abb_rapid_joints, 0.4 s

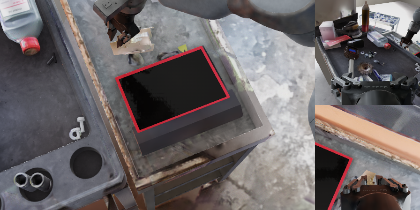R joints -162 -90 83 47 34 1 -52, 582 38 -109, 0 24 -97, 82 56 14, 22. L joints 143 -53 -112 -121 -53 35 52, 291 455 174, 73 -33 -59, -38 -92 5, 102. Camera 79 25 865, 31 -6 -95, -18 -98 0
T_ROB_R: MoveAbsJ [-161.5,-89.8,83.0,47.1,34.1,1.5,-51.9], vmax, fine, tool0;
T_ROB_R: g_MoveTo 22.1;
T_ROB_L: MoveAbsJ [143.3,-53.4,-112.1,-121.4,-53.2,34.6,52.4], vmax, fine, tool0;
T_ROB_L: g_MoveTo 101.8;

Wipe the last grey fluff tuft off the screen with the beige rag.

T_ROB_R: MoveAbsJ [-161.5,-86.0,86.6,48.3,39.9,-3.6,-50.6], vmax, fine, tool0;
T_ROB_R: g_MoveTo 16.8;
